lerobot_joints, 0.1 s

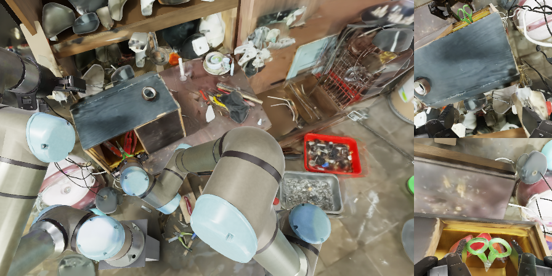R joints 149 -60 116 -184 -108 22, 297 292 69, 56 35 -76, -53 85 0, 59. L joints 72 -128 112 -103 -82 -16, 367 366 419, 49 0 -87, -1 100 -1, 88. Camera -103 -9 954, 48 -2 -88, -6 -100 -2
{"right_j1.pos": 149.0, "right_j2.pos": -60.4, "right_j3.pos": 115.9, "right_j4.pos": -183.6, "right_j5.pos": -107.9, "right_j6.pos": 21.6, "right_grip.pos": 67, "left_j1.pos": 71.9, "left_j2.pos": -127.7, "left_j3.pos": 112.2, "left_j4.pos": -103.0, "left_j5.pos": -81.8, "left_j6.pos": -15.9, "left_grip.pos": 100}

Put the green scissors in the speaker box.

{"right_j1.pos": 149.6, "right_j2.pos": -58.5, "right_j3.pos": 112.7, "right_j4.pos": -181.1, "right_j5.pos": -110.4, "right_j6.pos": 25.2, "right_grip.pos": 22, "left_j1.pos": 71.9, "left_j2.pos": -127.7, "left_j3.pos": 112.2, "left_j4.pos": -103.0, "left_j5.pos": -81.8, "left_j6.pos": -15.9, "left_grip.pos": 100}
